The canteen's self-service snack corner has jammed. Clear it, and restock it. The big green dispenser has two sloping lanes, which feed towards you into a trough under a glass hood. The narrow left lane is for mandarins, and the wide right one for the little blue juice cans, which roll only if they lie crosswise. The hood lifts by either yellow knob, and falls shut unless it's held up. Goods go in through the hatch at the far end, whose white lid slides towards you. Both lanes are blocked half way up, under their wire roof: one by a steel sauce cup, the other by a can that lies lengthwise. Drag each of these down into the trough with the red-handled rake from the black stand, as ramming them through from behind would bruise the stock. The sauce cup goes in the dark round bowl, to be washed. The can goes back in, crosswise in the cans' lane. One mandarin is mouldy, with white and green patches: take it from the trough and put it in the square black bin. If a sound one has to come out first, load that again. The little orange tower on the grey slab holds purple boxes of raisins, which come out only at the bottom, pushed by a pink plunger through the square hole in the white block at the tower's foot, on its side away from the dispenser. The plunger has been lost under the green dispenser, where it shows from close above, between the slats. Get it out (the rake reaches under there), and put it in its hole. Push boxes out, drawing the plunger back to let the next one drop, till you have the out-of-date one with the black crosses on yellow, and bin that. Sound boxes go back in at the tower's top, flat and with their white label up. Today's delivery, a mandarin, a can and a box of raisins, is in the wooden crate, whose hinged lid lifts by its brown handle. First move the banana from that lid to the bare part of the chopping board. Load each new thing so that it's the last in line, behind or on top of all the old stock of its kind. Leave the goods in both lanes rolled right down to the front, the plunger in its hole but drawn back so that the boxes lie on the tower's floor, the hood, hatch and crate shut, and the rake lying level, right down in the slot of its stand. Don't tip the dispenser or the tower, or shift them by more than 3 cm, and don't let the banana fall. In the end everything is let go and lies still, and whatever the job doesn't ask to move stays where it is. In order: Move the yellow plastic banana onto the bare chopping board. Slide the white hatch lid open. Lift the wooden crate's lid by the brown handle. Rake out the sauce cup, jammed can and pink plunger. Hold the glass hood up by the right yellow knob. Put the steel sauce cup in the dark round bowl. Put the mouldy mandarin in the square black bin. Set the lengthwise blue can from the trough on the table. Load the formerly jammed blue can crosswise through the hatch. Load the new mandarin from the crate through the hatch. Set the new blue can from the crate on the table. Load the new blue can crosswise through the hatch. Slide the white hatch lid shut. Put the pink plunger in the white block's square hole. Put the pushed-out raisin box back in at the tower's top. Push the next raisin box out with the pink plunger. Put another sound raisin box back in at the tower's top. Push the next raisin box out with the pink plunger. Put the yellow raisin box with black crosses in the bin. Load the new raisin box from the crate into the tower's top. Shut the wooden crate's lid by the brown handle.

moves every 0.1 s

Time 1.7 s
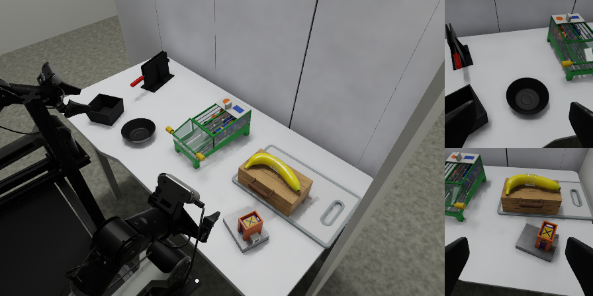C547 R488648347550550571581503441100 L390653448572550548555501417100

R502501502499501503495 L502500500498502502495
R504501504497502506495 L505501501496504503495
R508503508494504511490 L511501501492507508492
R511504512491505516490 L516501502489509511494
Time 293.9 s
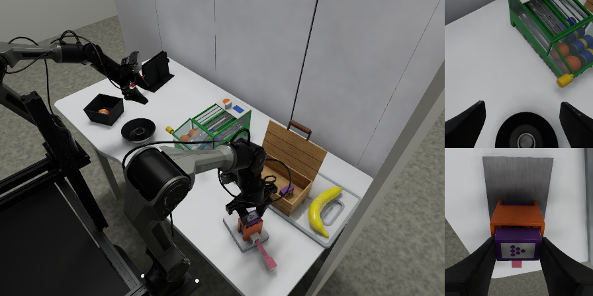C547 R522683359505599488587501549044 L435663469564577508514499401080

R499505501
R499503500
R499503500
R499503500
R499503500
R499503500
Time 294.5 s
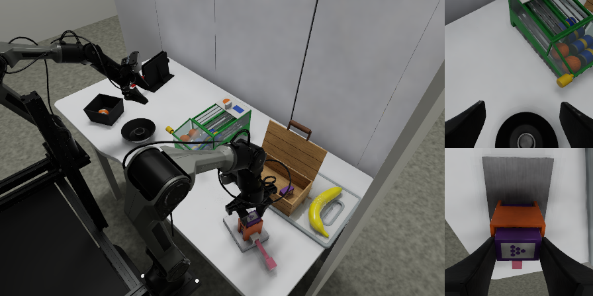C547 R522683359505599489587501549044 L435663469564577508514499401080

R500502501
R500501501
hold
hold
hold
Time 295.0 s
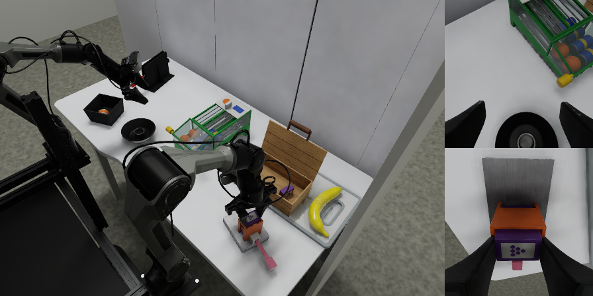C547 R522684359505599489587501548044 L435663469564577508514499401080

R501501500499500499514
R501501500499500500512
R500500499500500500507
R500500499
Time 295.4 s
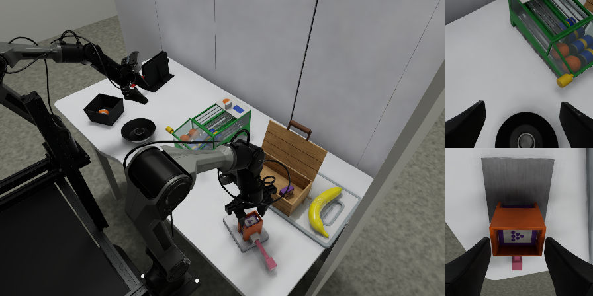C547 R522684359505599488587501548055 L435663469564577508514499401080

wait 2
R501494498
R502488497
R510484486502500498500
R517480476504500496500
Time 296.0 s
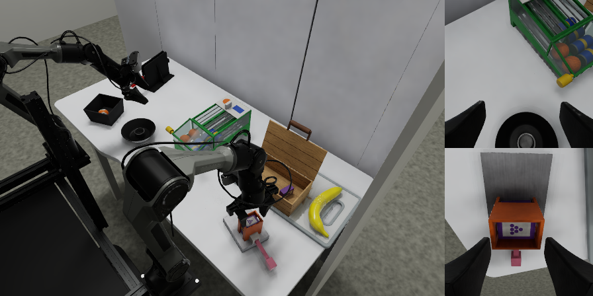C547 R524682357507599489587500549055 L435663469564577508514499401080

R521487467504500496500
R521496464503499496500
R518503467503499497500
R515508472502499499500
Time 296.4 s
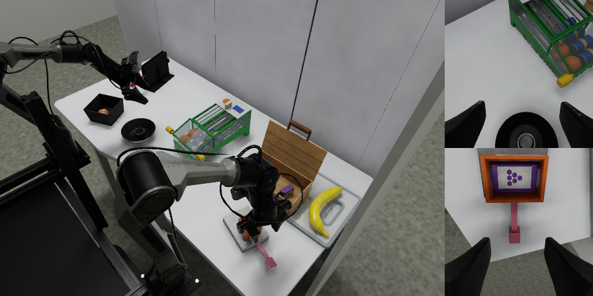C547 R530681346509599491588497548055 L435663469564577508514499401080

R512510477
R510510482500499501500
R507511485
R505510488499500503500
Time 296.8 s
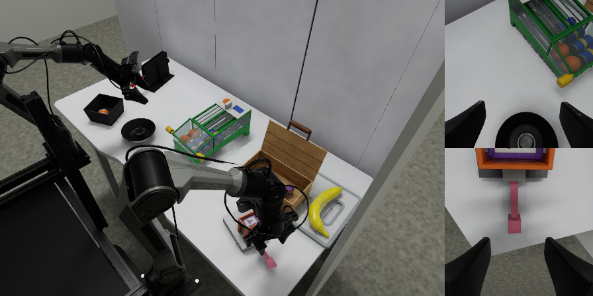C547 R534684339509599491587497548055 L435663469564577508514499401080

R503508491
R502507493
R503506494500500502500
R502507494
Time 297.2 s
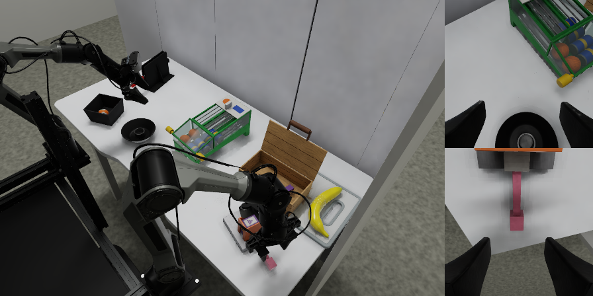C547 R534686336507599490588498548055 L435663469564577508514499401080

R502507494
R502507495500499502500
R501505496
R500503498
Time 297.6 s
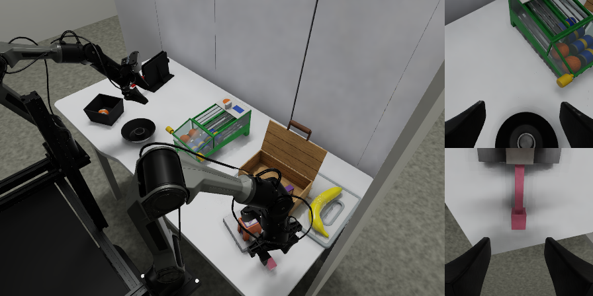C547 R535688335505599489587501549055 L435663469564577508514499401080

hold
hold
hold
hold
